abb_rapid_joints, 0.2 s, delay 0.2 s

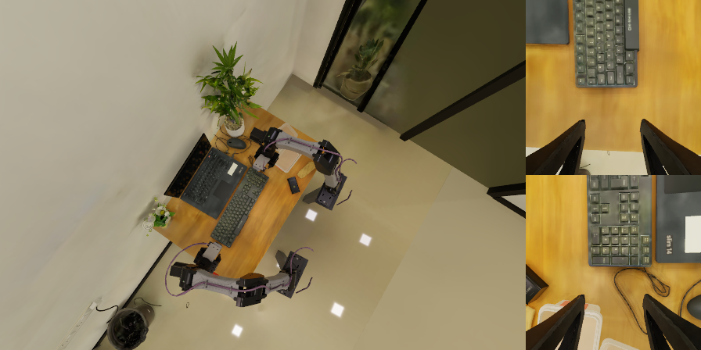R joints 0 113 91 -68 -24 -88, 371 -181 127, -1 41 -91, 100 -3 -2, 55. L joints 19 125 109 -84 22 114, 384 318 129, -3 -41 -91, -100 4 1, 53. Camera 259 74 1307, 8 -17 -98, -89 -46 1
T_ROB_R: MoveAbsJ [0.2,112.9,90.5,-67.8,-24.1,-87.8], vmax, fine, tool0;
T_ROB_R: g_MoveTo 55.1;
T_ROB_L: MoveAbsJ [19.2,125.3,109.0,-83.8,22.1,113.7], vmax, fine, tool0;
T_ROB_L: g_MoveTo 53.1;

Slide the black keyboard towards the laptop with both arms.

Stop;
